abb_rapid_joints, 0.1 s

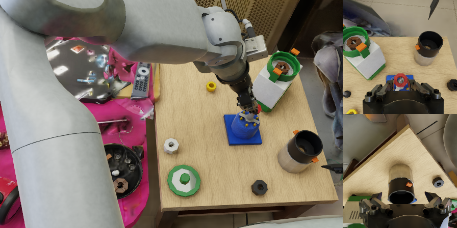R joints -71 -42 -5 125 -98 -11 17, 337 -306 126, 36 43 -83, -76 65 0, 93. L joints 132 76 -81 -89 -88 22 23, 462 -141 124, 2 -54 -84, -100 -3 0, 29. Camera 3 205 869, 50 -16 -85, -9 -99 14
T_ROB_R: MoveAbsJ [-71.5,-41.8,-5.4,124.6,-97.6,-10.8,17.5], vmax, fine, tool0;
T_ROB_R: g_MoveTo 92.8;
T_ROB_L: MoveAbsJ [131.8,75.8,-81.3,-88.8,-88.2,21.7,23.0], vmax, fine, tool0;
T_ROB_L: g_MoveTo 29.2;

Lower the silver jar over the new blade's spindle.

T_ROB_R: MoveAbsJ [-74.4,-40.0,-2.4,123.9,-97.8,-9.6,15.6], vmax, fine, tool0;
T_ROB_R: g_MoveTo 96.5;
T_ROB_L: MoveAbsJ [133.4,76.1,-81.1,-88.2,-87.6,20.8,22.2], vmax, fine, tool0;
T_ROB_L: g_MoveTo 0.0;
